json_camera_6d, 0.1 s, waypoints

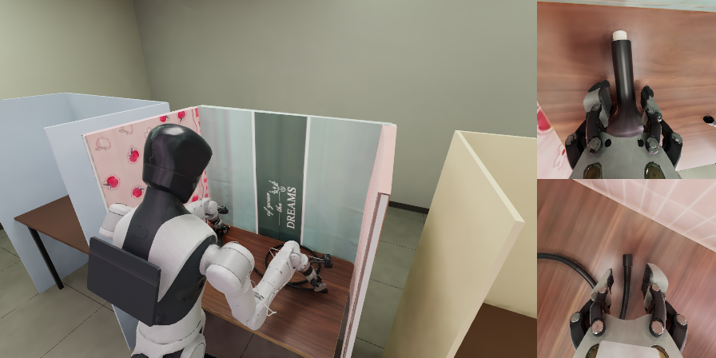R 258 517 1266, 62 70 35, 2 43 -90, 51. L -300 347 1674, 25 74 63, 90 6 -43, 49. Camera 1079, 0 -90 -44
{"right": {"position": [0.258, 0.517, 1.266], "rotation": [0.781, -0.570, -0.253, 0.021, 0.430, -0.903], "gripper": 0.051}, "left": {"position": [-0.300, 0.347, 1.674], "rotation": [0.355, -0.674, 0.648, 0.900, 0.058, -0.432], "gripper": 0.049}}

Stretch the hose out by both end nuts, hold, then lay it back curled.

{"right": {"position": [0.256, 0.518, 1.267], "rotation": [0.787, -0.560, -0.259, 0.013, 0.435, -0.900], "gripper": 0.050}, "left": {"position": [-0.300, 0.333, 1.666], "rotation": [0.352, -0.679, 0.644, 0.900, 0.057, -0.431], "gripper": 0.049}}
